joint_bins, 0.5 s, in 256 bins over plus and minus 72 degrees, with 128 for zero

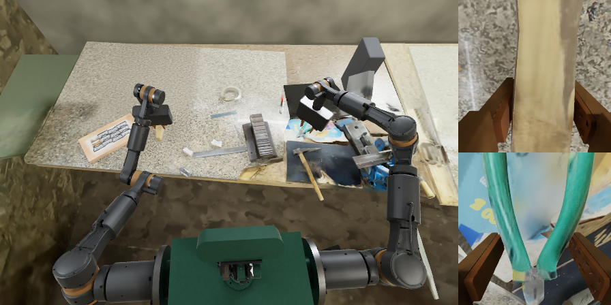R joints 8 73 144 53 118 -69 -105, 600 -365 45, 0 1 -100, -74 -68 -1, 44. L joints -149 -103 106 -66 -5 118 -23, 628 303 61, 13 0 -99, -1 -100 0, 30. Camera -31 24 996, 48 -2 -88, -5 -100 0

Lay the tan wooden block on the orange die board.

137 121 124 141 130 129 138 131 129 135 125 122 126 131 133 85
